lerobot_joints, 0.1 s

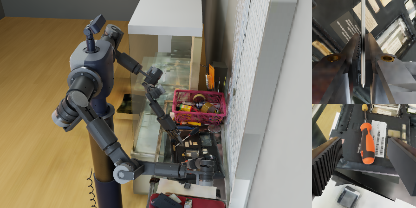R joints -41 61 76 -51 75 111 -104, 552 -308 131, -16 69 -71, 96 27 4, 51. L joints 25 110 149 69 -19 -101 57, 488 -75 78, 53 -3 -85, 72 -51 47, 5. Camera 493 -1498 1308, -8 82 -56, 99 10 0
{"right_j1.pos": -41.4, "right_j2.pos": 60.5, "right_j3.pos": 75.8, "right_j4.pos": -50.5, "right_j5.pos": 74.8, "right_j6.pos": 110.9, "right_j7.pos": -103.9, "right_grip.pos": 68, "left_j1.pos": 25.3, "left_j2.pos": 109.9, "left_j3.pos": 148.8, "left_j4.pos": 69.2, "left_j5.pos": -19.3, "left_j6.pos": -100.5, "left_j7.pos": 57.4, "left_grip.pos": 6}

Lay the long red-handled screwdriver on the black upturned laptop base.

{"right_j1.pos": -41.4, "right_j2.pos": 60.5, "right_j3.pos": 75.8, "right_j4.pos": -50.5, "right_j5.pos": 74.8, "right_j6.pos": 110.9, "right_j7.pos": -103.9, "right_grip.pos": 70, "left_j1.pos": 25.8, "left_j2.pos": 109.7, "left_j3.pos": 148.9, "left_j4.pos": 69.5, "left_j5.pos": -19.1, "left_j6.pos": -100.0, "left_j7.pos": 57.2, "left_grip.pos": 0}
